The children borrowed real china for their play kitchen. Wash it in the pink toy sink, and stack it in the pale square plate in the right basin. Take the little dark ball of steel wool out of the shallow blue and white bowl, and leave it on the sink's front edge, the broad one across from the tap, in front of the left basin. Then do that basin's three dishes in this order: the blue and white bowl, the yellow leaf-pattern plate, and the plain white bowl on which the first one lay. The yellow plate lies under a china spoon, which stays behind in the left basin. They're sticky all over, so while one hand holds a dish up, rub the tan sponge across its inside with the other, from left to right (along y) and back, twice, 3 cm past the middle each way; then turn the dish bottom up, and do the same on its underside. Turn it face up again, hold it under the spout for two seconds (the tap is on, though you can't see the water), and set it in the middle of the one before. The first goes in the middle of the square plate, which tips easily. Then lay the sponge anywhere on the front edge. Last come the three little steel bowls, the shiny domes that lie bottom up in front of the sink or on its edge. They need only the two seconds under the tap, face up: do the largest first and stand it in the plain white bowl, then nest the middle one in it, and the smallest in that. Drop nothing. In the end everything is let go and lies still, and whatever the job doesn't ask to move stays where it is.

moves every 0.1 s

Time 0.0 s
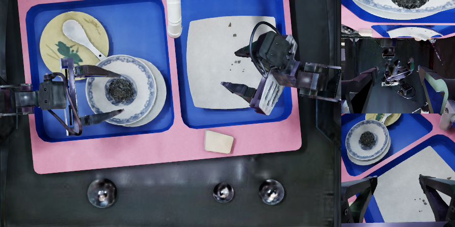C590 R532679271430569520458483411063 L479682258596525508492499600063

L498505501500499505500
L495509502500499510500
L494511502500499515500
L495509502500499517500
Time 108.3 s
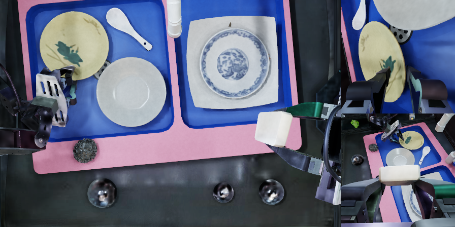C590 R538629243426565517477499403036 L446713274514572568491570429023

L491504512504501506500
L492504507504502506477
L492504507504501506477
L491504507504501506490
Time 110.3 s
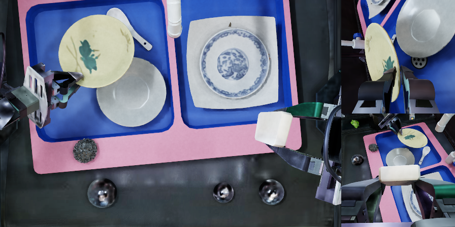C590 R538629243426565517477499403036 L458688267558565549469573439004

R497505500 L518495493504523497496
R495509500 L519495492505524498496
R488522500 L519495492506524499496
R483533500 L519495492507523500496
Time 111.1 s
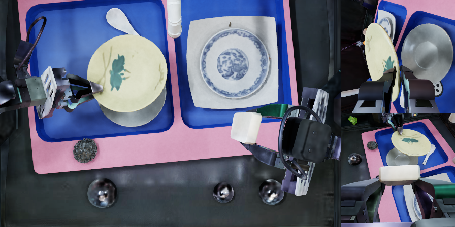C590 R530643242426565517477499403036 L469681260580557519452580463004

R491518501 L516496496505514499496
R493515501 L519495493507518499496
R495511501 L522494491509522498496
R498506501 L522494491509523497496
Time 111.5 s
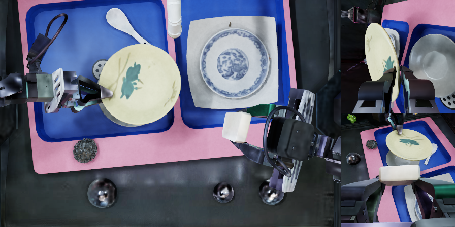C590 R528646242426565517478499403036 L474679257585553507450583475004

R500503500 L521494491509523496496
R500503501 L521494491509522495496
R500503500 L522494491508521494496
R501503501 L521494493507520494496
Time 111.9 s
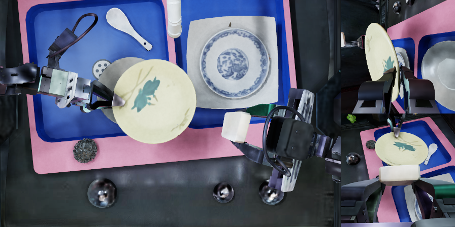C590 R528647242426565517478499403036 L480675252588547487453588497004

R501502501 L515497496505514496496
R500503500 L512499498504512497496
R500503500 L512500497504512497496
R501503501 L512500498504511497496
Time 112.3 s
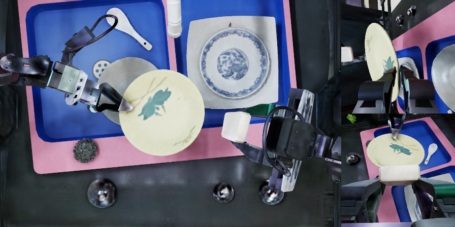C590 R528647242426565517478499403036 L484673250587542474458591507004

R501503500 L511500499504510498496
R500502500 L510500500504509498496
R500503500 L509501500504509498496
R501502500 L510500500504509497496
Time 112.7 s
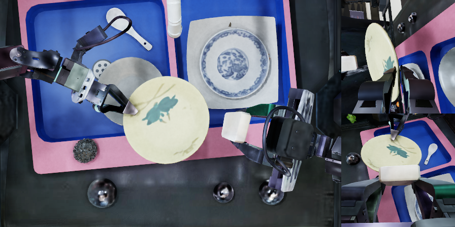C590 R528647242426565517478499403036 L487672248585540465462592513004

R501503500 L509500501504507497496
L507501502503504498496
R500502500 L505503504
R500503501 L503503504
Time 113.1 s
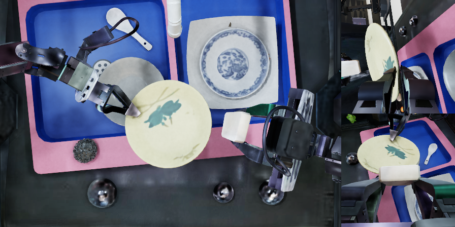C590 R528647242426565517477499403036 L488671247583539460465592517004

L504503505
R500502500 L504503505
R500501500 L503504504
R501502500 L503504505
R500502500 L504503505
L503504504
L503504505
L504503505
L504504505
L503504504
L503504504
L503503504
L503504505
R492502500 L503504504
R485504501 L503504505
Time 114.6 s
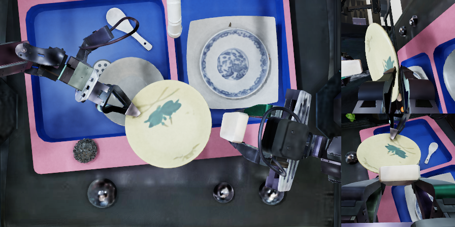C590 R527649242427566517477500403036 L488671247583539460465592517004

R473505501 L503504504
R463503501499500500490 L503504504
R458503500 L503504504
R472498500 L503504505
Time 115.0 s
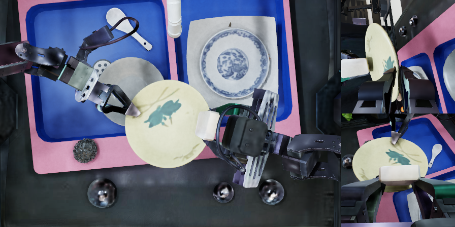C590 R516653243429568517476500403036 L488671247583539460465592517004

R471498499 L503504505
R466499499 L503504504
R459501499 L503504505
R468497501 L503503504
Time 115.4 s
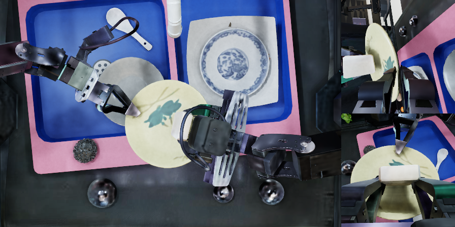C590 R505657243429568517476500403036 L488671247583539460465592517004

R469499501 L503504504
R466504500 L503504504
R470505499 L503504504
R477510500500499502490 L504504504
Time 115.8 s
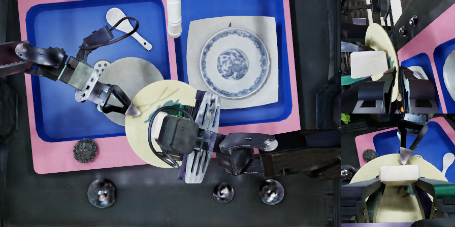C590 R495662243429568517477500403036 L488671247583539460465592517004

R482516500 L504504505
R486516500 L503502504
R492517500 L503500504
R498513500 L504498504
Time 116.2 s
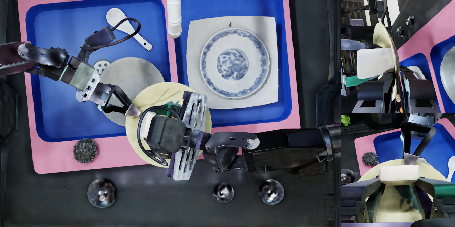C590 R490667242427566516478499403036 L488673247582541460464591519004

R501508500 L504496504
R509508500 L504495504
R515509499 L504494504
R529508499 L504494503
